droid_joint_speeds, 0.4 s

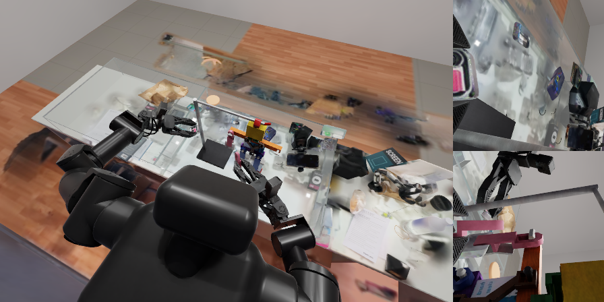R joints 14 -31 24 -131 -24 15 17, 368 35 188, 57 82 -10, 81 -57 -13, 20. L joints -16 59 -23 -73 37 -6 -57, 504 335 93, 46 -75 -47, -86 -50 -5, 53. Camera 22 -66 894, 46 21 -86, 41 -91 0

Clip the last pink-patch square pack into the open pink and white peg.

[-0.01, 0.56, 0.50, 0.13, 0.45, -0.25, -0.43, 1.00, 1.36, -0.39, 0.76, -0.35, 0.51, -0.99, 0.13, 0.59]
